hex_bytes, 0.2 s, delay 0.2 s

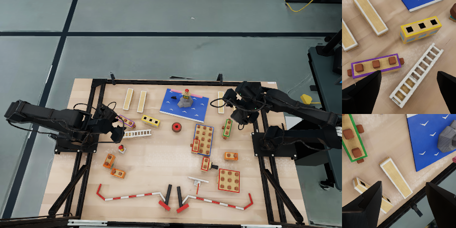R 285 875 440, -34 88 32, -77 -46 44, 44. L -245 900 364, 53 76 38, 70 -13 -70, 59. Camera 1034, 0 91 42, 100 0 0

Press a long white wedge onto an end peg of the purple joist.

7B47F782C86380E79873D7EE7EA8138367D17DC423
